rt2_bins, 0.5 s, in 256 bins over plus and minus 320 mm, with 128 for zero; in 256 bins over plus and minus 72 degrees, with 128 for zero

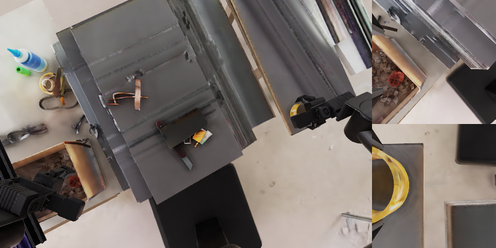R 309 -508 108, -1 10 -100, 100 6 0, 87. L 372 336 325, -8 -10 -99, -76 65 0, 70. Camera 399 -27 1133, 2 -4 -100, -34 -94 3

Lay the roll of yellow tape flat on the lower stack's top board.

0 128 128 124 128 128 128 87 128 128 128 128 128 128 85
